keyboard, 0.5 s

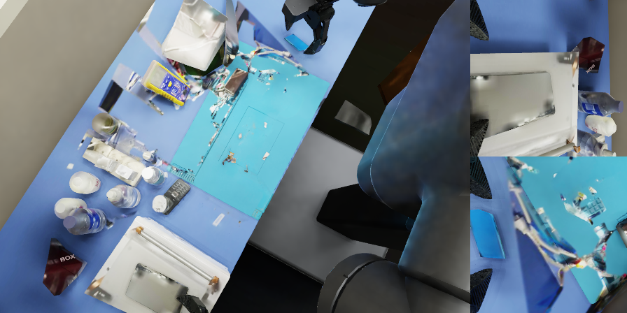R 185 863 512, -21 97 -11, -54 -2 84, 87. L -167 772 -232, -61 71 36, 51 0 86, 95. Camera 869, 0 98 18, 100 0 0

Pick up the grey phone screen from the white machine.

R> f2 x1 L> d5 w12 q1
